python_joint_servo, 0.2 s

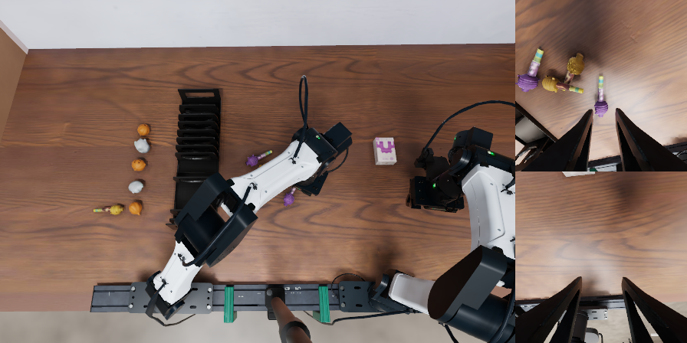R joints -23 84 58 -65 0 -18, 215 -349 121, 0 0 -100, -11 -99 0, 50. L joints -48 124 99 -63 -2 -22, 278 -64 81, 6 2 -100, -46 -89 -4, 30. Camera 19 36 899, 34 1 -94, 0 -100 -1
right.servo_j([-0.408, 1.465, 1.016, -1.135, 0.002, -0.309])
right.gripper.move(0.050)
left.servo_j([-0.846, 2.164, 1.720, -1.101, -0.036, -0.384])
left.gripper.move(0.030)

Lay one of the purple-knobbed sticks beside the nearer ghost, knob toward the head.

left.servo_j([-0.843, 2.170, 1.690, -1.091, -0.044, -0.387])
left.gripper.move(0.029)
